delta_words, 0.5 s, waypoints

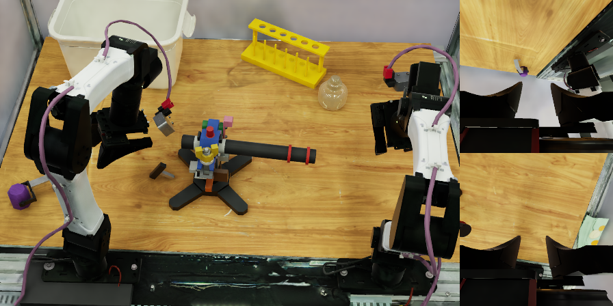R 349 1042 898, -8 82 57, 99 -1 14, 55. L -271 1029 870, -24 96 -15, 39 -4 -92, 66. Camera 1199, 0 77 64, 100 0 0

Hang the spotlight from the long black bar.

R right 0 tipaway 0 open 1 L left 180 down 69 near 3 tipnear 4 ccw 7 tipleft 13 open 1
